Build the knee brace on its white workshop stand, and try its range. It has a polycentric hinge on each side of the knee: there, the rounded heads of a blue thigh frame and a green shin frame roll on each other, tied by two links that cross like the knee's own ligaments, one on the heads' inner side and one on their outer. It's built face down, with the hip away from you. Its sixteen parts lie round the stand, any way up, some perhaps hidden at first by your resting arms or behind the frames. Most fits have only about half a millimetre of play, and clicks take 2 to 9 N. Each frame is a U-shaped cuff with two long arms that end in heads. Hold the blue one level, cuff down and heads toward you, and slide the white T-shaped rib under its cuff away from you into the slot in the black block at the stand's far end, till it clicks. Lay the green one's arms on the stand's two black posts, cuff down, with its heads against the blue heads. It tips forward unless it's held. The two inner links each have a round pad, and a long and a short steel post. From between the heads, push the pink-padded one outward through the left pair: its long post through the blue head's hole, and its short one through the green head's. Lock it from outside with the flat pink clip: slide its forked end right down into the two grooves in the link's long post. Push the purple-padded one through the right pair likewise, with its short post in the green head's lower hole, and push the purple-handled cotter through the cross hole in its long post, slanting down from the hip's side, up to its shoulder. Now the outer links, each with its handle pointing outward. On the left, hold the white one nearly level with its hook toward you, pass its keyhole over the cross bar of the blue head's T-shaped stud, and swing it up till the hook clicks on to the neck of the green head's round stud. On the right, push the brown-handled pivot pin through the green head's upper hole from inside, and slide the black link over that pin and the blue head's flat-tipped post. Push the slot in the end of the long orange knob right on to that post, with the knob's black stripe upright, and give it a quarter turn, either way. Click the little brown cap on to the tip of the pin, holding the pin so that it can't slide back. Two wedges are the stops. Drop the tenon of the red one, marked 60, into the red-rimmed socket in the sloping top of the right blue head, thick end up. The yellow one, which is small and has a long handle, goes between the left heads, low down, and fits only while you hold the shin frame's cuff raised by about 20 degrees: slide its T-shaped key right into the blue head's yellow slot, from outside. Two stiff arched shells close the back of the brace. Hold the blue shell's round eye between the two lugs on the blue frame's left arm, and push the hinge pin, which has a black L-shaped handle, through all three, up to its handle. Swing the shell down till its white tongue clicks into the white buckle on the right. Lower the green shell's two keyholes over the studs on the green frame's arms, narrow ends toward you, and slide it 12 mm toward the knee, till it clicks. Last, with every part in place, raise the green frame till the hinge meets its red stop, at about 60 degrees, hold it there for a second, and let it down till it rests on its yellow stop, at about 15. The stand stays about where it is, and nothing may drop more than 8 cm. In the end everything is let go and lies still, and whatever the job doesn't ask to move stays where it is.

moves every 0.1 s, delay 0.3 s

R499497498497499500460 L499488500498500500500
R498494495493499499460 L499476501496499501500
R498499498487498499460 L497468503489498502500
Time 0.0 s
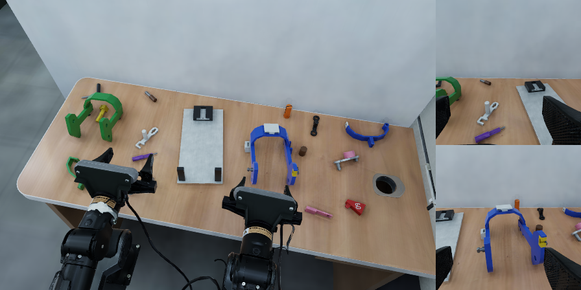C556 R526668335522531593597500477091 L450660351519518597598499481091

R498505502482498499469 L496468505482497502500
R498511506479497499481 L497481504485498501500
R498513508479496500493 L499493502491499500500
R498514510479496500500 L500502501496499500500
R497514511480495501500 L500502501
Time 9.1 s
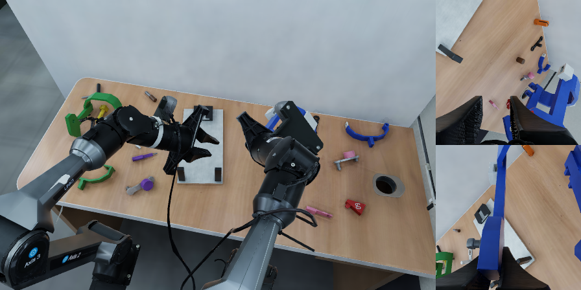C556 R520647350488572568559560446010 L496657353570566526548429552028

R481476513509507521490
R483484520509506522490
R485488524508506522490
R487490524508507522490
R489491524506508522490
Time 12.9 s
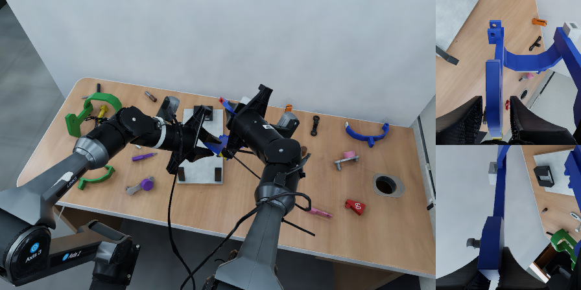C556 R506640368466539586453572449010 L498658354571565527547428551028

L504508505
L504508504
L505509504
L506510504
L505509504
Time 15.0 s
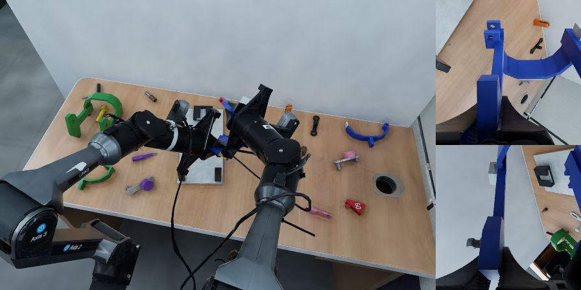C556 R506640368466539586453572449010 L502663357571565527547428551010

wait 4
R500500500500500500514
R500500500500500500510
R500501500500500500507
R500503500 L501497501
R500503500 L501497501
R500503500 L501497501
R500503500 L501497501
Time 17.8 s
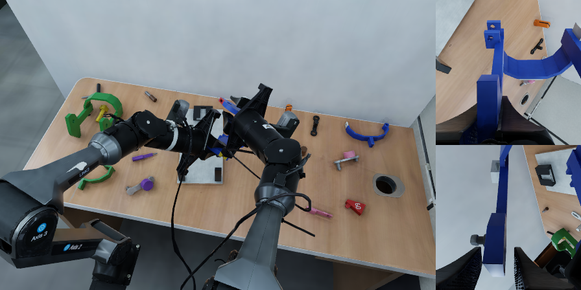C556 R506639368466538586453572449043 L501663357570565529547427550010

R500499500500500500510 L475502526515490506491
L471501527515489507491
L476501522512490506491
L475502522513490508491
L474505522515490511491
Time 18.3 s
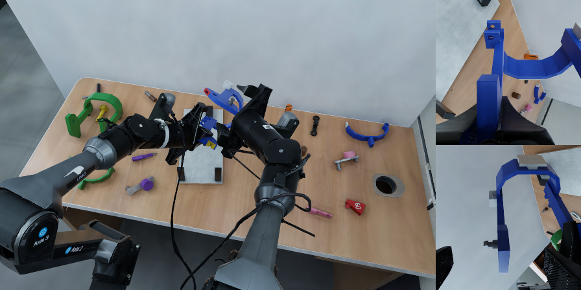C556 R506639368466538586453572449090 L491665369560563550549422539010

L478513519516494516491
L486520516515497520491
L492524511513500522491
L493525508512501524491
R503507511496500506500 L491522505511501525491
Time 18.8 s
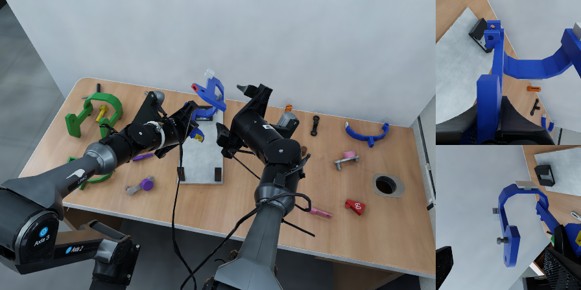C556 R506639368466538586453572449090 L484667377546560565555423532010

R505513522491499511500 L488521504510500525491
R507517529489500516500 L486519502509499523491
R508520530488500519500 L487516501508500521491
R509521530488501520500 L489512500507500517491
R509520530488501520500 L489509500506500515491
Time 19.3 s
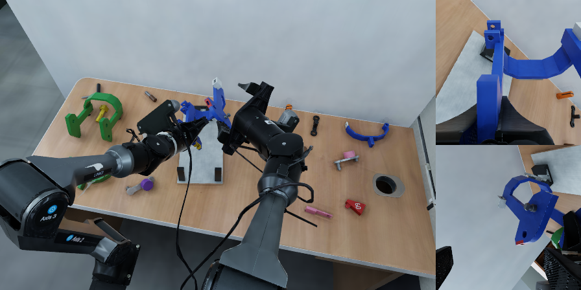C556 R507642372463541583449566445090 L482676379531561573578440518010

R510523529489501520500 L490508499505500513491
R511525528489502521500 L491507498505500513491
R512527527489502521500 L492507498505500512491
R512527527489502521500 L492506498505500512491
R513529525490503521500 L492505498505500511491
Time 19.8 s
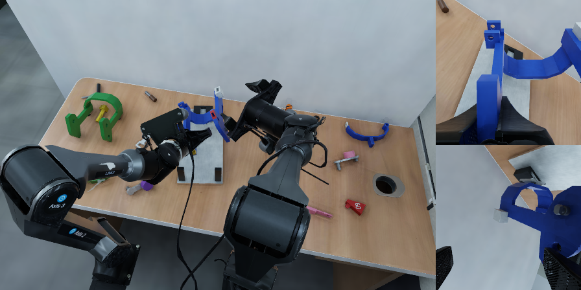C556 R511654385452546575435539435090 L480681379520560577589457511010

R513529524491503521500 L492504498505500510491
R510519516494503516500 L493503498504500507491
R510519514494503515500 L493503499503500507491
R511521515494504516500 L494502499503500507491
R510518513495503514500 L494502499503500506491
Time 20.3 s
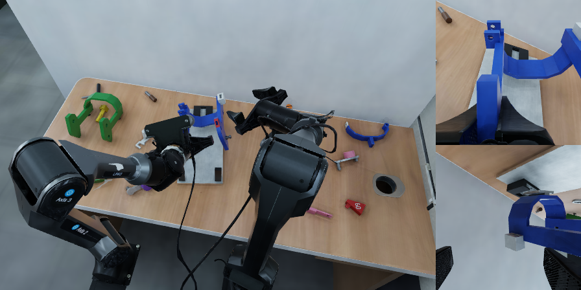C556 R516668395443544569426509433090 L479683378514559580595469507010

R509518511496503514500 L494501500503500505491
R508516509496503513500 L494501500503499505491
R508515508497503512500 L494501500503499505491
R508512507497503510500 L495501500503500505491
R506507506498503508500 L495500500503499503491
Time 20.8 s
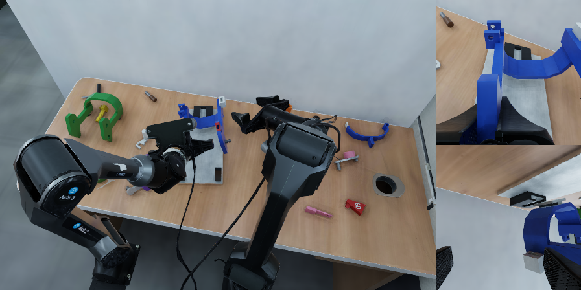C556 R519678400438540568424490436090 L478684378511558581597475504010

R504501504500502506500 L494501499503500504491
R503496502501501504500 L494501499503500506491
R503494501501501503500 L494502499504501508491
R503494500 L495501500504501509491
R502495500 L494501500505501509491
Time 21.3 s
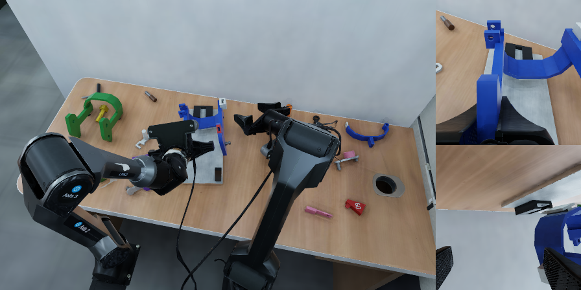C556 R521685402436537567424480439090 L478684378510558581598479503010

R502495500 L494501500505501508491
R501495500 L493500500505501508491
R501496500 L494500500505502508491
R500497500 L495500500505502508491
R500498500 L496500500505502508491
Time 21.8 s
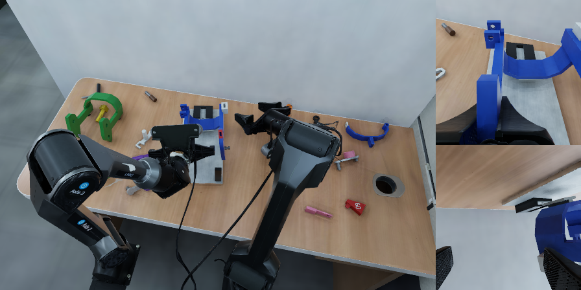C556 R521684402436536568424479439090 L478685378506556583599489500010

L495500502504501506491
L494501504503500504491
L494502505503499502491
L495502506503499501491
L495501506503498500491
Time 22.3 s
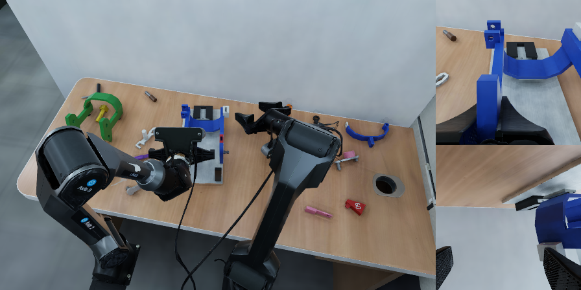C556 R521683402436535568424479439090 L478687378505554584600498496010

L495500505503498500491
L495499504503498500491
L495498503503498500491
L496498503503498500491
L496498503
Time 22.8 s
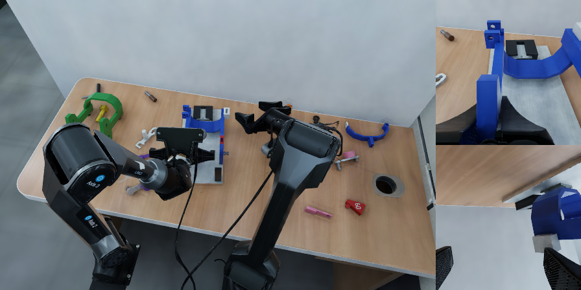C556 R521683402436535568423479439090 L478688379505554584600499495010

L495498502
L496498502
L497498501
L497499500
hold
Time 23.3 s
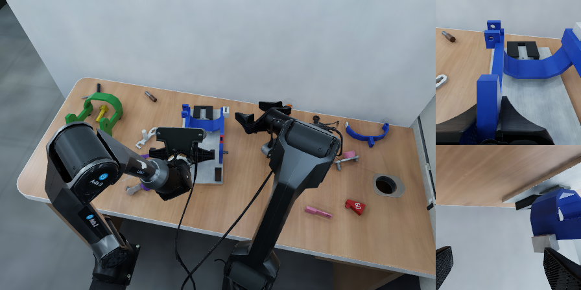C556 R521683402436535568423479439090 L477688380504553585600499496010

hold
hold
hold
hold
L498498502
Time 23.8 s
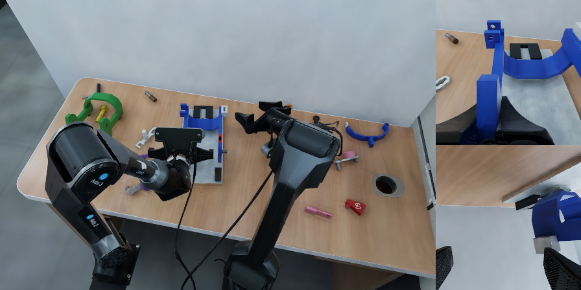C556 R521683402436535568423479439090 L476688380503552585600499497010

L496496503
L497497502
L500497501
L502498499
L502498499
L502499499
L502499499
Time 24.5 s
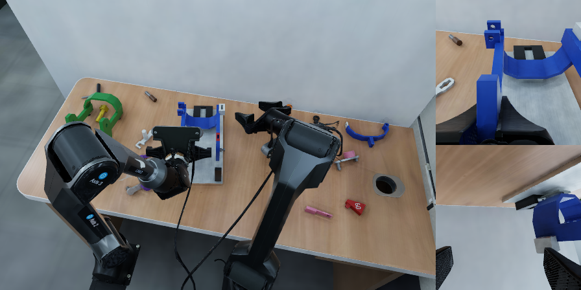C556 R521683402436535568423479439090 L475687380502552586600500498010

L502499499
L502500499
hold
hold
hold
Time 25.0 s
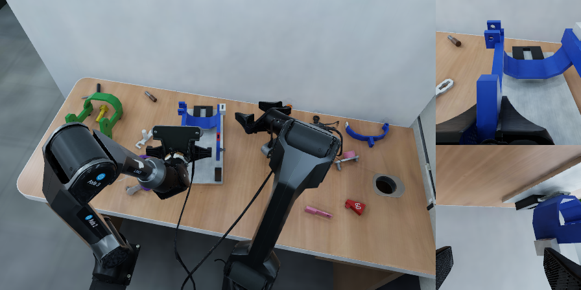C556 R521683402436535568423479439090 L475687380503552585600500497010

hold
L500500502
L500499504
L500499505
L501499506
L503498505
L503498504
L503499503
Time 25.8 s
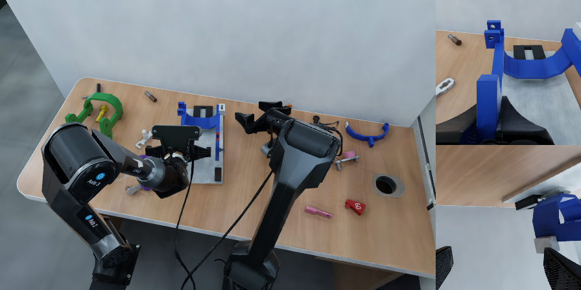C556 R521683402436535568423479439090 L475687381502553585600500497010

L502499503
L502499502
L502499502
L502499502
L502499502
L501499502
L501499502
L501499502
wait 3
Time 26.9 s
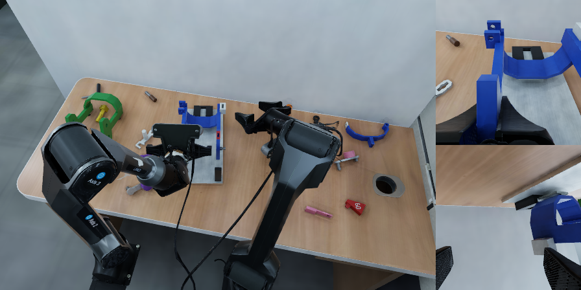C556 R521683402436535568423479439090 L475687382503553585600499497010

hold
L499499501
L499498501
L499498501
L499498501
L499498501
L499498501
L499498501
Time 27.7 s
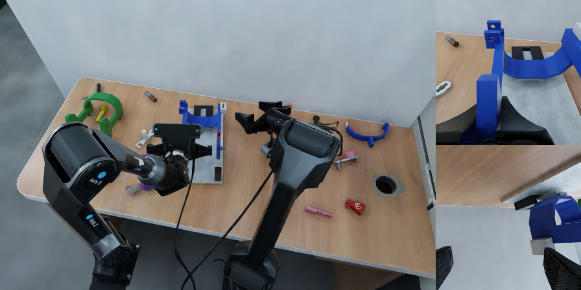C556 R521683402436535568423479439090 L476687382503553585600500496010

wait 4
L498498501
L498498501
L498498501
L498498501
L498498501
L499498501
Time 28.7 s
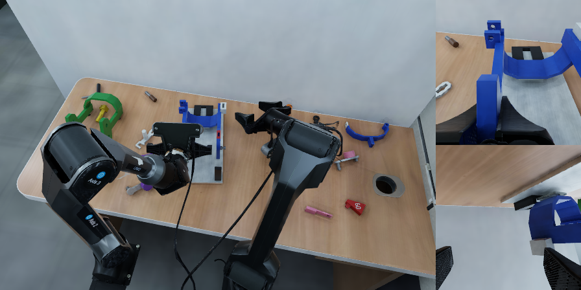C556 R521683402436535568423479439090 L475687382503553585600500496010

L499498501
L499498501
L499499501
L499498501
L499499501
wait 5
L499498501
L498498501
L498499500
L499500499
hold
hold
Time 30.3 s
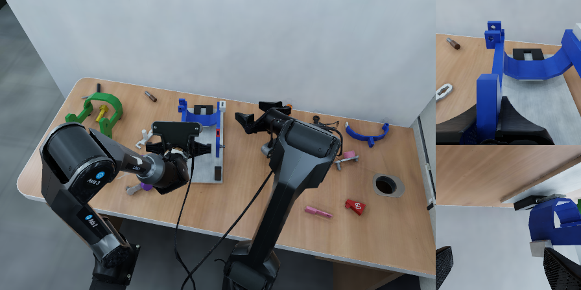C556 R521683402436535568423479439090 L475686383503552585600500497010

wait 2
L501501499
L502501498500500499491
L502502499
L502502499501500499491
L502502499
L502502499
L502502499
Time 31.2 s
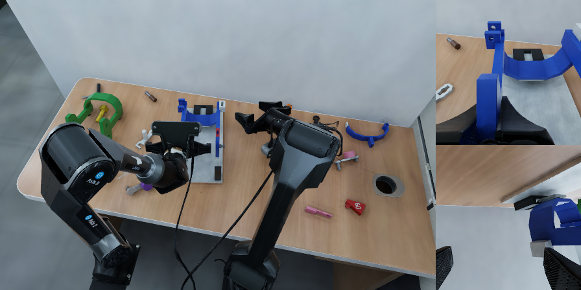C556 R521683402436535568423479439090 L475686383503552585600499497010

L502501499
hold
hold
hold
hold
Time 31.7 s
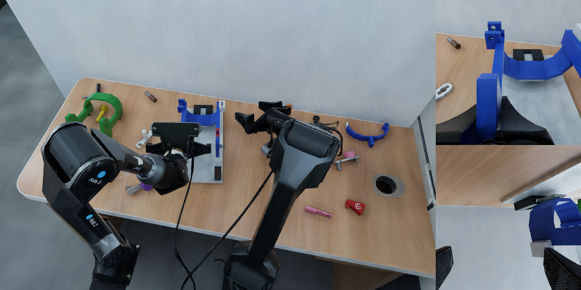C556 R521683402436535568423479439090 L475686383503552586600498498010

L500501503
L500502506500499501491
L501502506
L502502507
L501502508
L501502507
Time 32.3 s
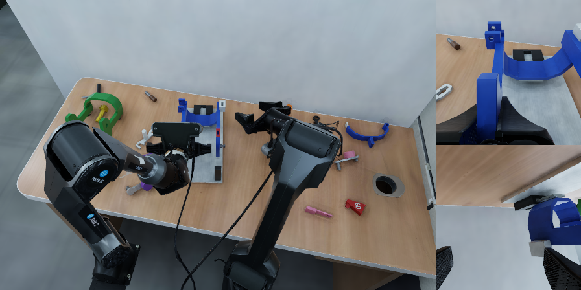C556 R521683402436535568423479439090 L475686383502551586600499498010

L501502505
L501502503
L501503502
L501503501
L501502500
